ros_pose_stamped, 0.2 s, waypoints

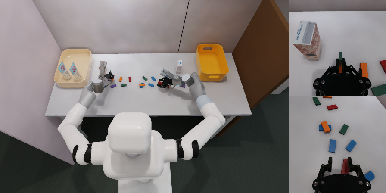R 581 -180 50, 39 68 -61, 91 -38 15, 39. L 676 206 52, 82 -17 -55, -15 -98 8, 6. Camera -193 -46 1184, 50 -1 -87, -3 -100 -1
right_pose: {position: {x: 0.5811, y: -0.1800, z: 0.0498}, orientation: {x: -0.730, y: -0.525, z: -0.399, w: 0.182}}
right_gripper: {position: 0.0387}
left_pose: {position: {x: 0.6765, y: 0.2064, z: 0.0524}, orientation: {x: 0.878, y: -0.050, z: 0.470, w: 0.071}}
left_gripper: {position: 0.0061}

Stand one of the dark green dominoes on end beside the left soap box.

right_pose: {position: {x: 0.5856, y: -0.1884, z: 0.0503}, orientation: {x: -0.778, y: -0.477, z: -0.370, w: 0.177}}
right_gripper: {position: 0.0378}
left_pose: {position: {x: 0.6842, y: 0.2072, z: 0.0493}, orientation: {x: 0.871, y: -0.019, z: 0.491, w: 0.021}}
left_gripper: {position: 0.0000}
